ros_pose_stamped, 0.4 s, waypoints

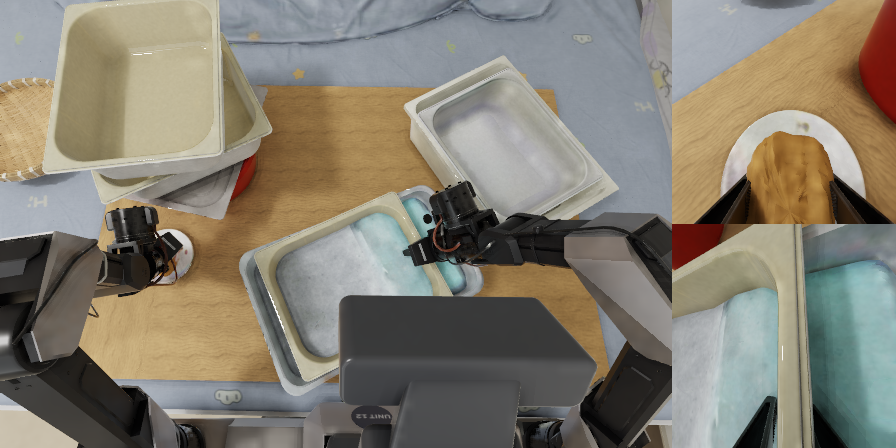R 322 -106 83, 7 43 -90, 39 -84 -37, 16. L 320 433 56, 30 31 -90, 71 -70 -1, 45. Camera 178 52 763, 29 0 -96, -1 -100 0
right_pose: {position: {x: 0.3216, y: -0.1062, z: 0.0834}, orientation: {x: -0.957, y: -0.184, z: -0.079, w: 0.210}}
right_gripper: {position: 0.0157}
left_pose: {position: {x: 0.3202, y: 0.4326, z: 0.0560}, orientation: {x: -0.901, y: -0.375, z: -0.201, w: 0.089}}
left_gripper: {position: 0.0453}

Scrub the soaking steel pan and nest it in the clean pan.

right_pose: {position: {x: 0.3216, y: -0.1061, z: 0.0835}, orientation: {x: -0.957, y: -0.184, z: -0.079, w: 0.210}}
right_gripper: {position: 0.0000}
left_pose: {position: {x: 0.3137, y: 0.3750, z: 0.1425}, orientation: {x: -0.925, y: -0.293, z: -0.230, w: 0.072}}
left_gripper: {position: 0.0285}
